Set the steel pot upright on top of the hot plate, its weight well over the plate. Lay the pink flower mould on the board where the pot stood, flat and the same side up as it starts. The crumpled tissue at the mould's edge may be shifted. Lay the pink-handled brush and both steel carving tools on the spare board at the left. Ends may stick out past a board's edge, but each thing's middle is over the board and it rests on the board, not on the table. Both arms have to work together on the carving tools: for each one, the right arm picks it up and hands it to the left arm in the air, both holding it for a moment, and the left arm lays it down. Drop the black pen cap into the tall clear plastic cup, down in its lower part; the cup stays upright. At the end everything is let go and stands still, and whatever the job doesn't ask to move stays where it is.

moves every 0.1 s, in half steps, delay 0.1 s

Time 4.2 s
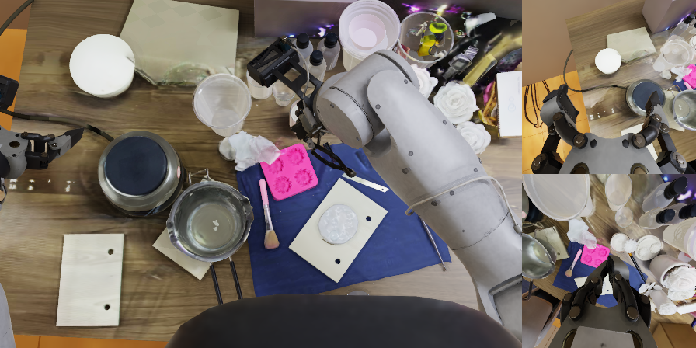C575 R511717331480594527576497565000e578675255 L422697322520558579595508469121e427696209

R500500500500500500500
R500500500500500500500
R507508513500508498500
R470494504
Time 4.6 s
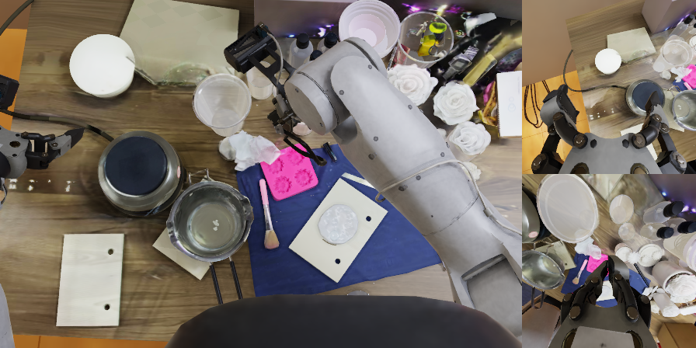C575 R504717334482594528578497562000e570672258 L422697322520558579595508469121e426696208

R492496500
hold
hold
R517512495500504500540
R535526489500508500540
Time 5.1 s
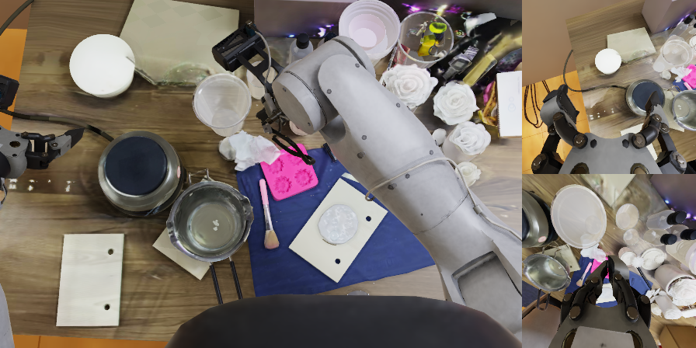C575 R502716334481594528578497562005e569672258 L422697322520558579595508469121e426696208

R565548477500512498530
R584562472500516498510e576524463
R592570468500518500500e584520458
R594570468500518498500
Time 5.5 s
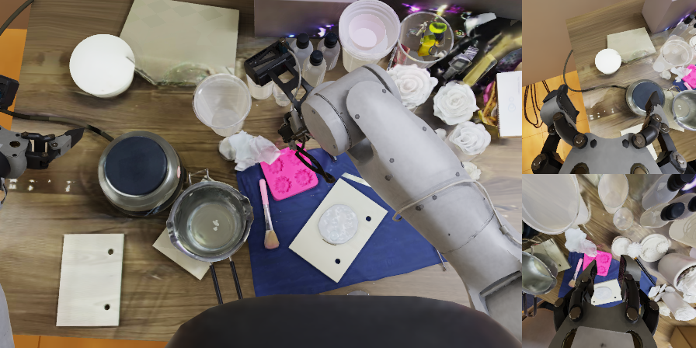C575 R514725330483594531584497554039e578676253 L422697322520558579595508469121e426696208

R572554472498514498500
R551540478498510498500
R527518491
R511506496e514494497
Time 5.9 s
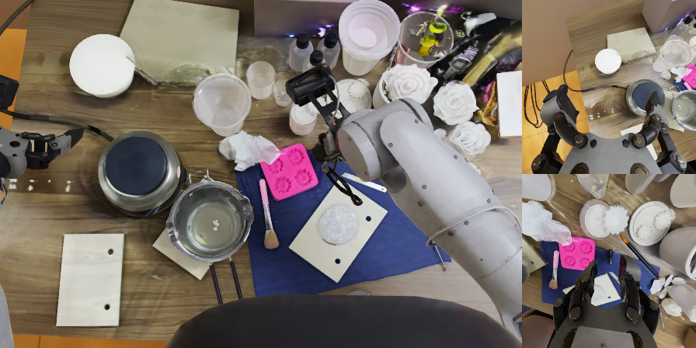C575 R526735326487594531588497547039e588679246 L422697322520558579595508469121e426696208

Re509492502
hold
hold
hold
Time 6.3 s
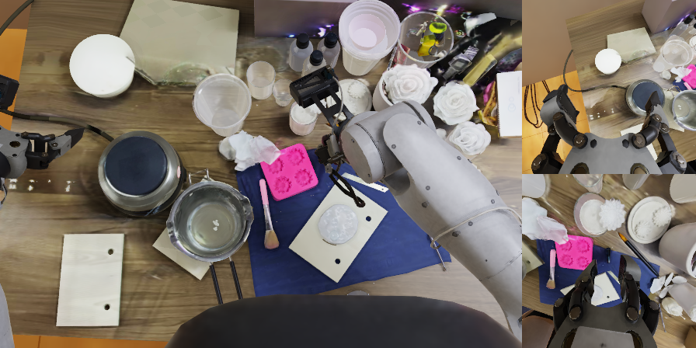C575 R527735325487594531589497546039e589679246 L422697322520558579595508469121e426696208

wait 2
R500530498502502500483
R497558496502504500483
R500564490498504498489
R496550491
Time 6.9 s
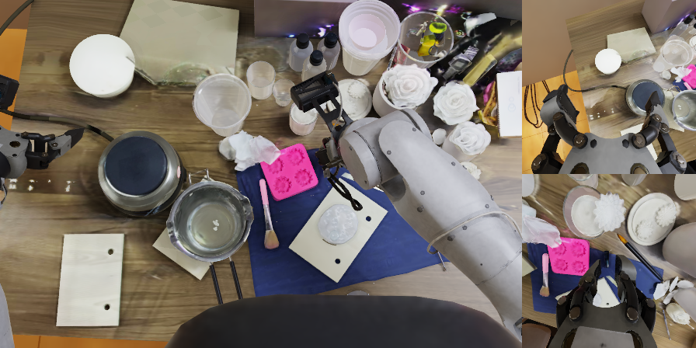C575 R528743325488594533590496544023e588680245 L422697322520558579595508469121e426696208

R495528497
R497514496
R496504499500500500478
R498502498500500500478
